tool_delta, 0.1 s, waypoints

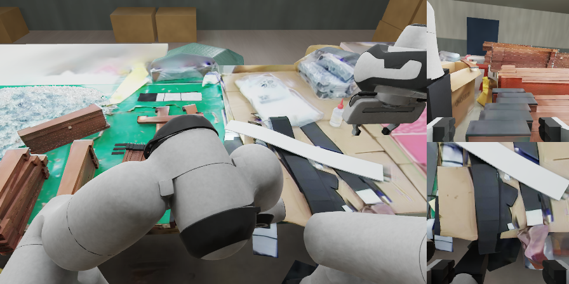R 464 434 565, -1 100 -3, 100 2 7, 78. L -45 738 465, -96 26 2, 0 -8 100, 75. Camera 800, 1 65 76, 100 -1 0

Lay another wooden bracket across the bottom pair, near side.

R500500500500500500500 L500501501500501500466
